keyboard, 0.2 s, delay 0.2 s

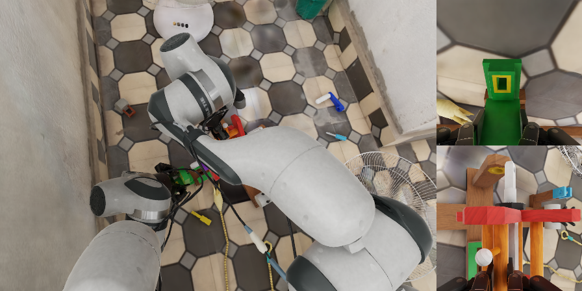R 72 779 258, 35 89 -30, 45 -44 -78, 18. L -46 925 163, 50 82 29, -50 0 86, 45. Camera 1003, 8 95 30, 100 -8 0

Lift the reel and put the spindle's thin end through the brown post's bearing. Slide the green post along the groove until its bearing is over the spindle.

R> f16 k1 x17 L> x40
